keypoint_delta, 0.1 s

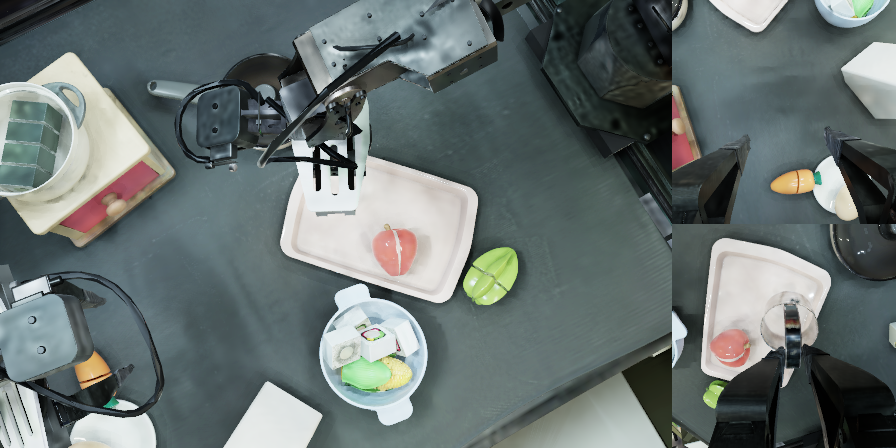R 3 585 171, 1 100 1, -1 -1 100, 11. L -207 544 -8, 49 84 22, 40 0 -92, 59. Camera 723, 0 98 17, 100 0 0

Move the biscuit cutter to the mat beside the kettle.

R499481518500499512501500489 L500500500500500500500500500
